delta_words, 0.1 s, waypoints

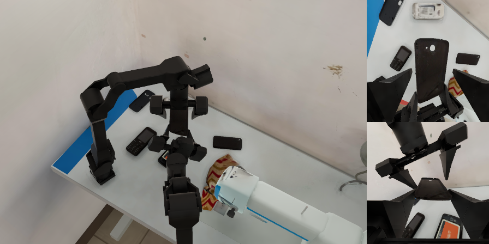R -14 981 651, 2 0 100, 92 39 -2, 66. L -11 974 703, -1 100 7, 100 1 -1, 86. Camera 1133, 0 82 57, 100 0 0

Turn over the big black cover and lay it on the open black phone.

R right 0 ccw 1 tipleft 32 close 3 L right 1 down 1 away 7 tipnear 4
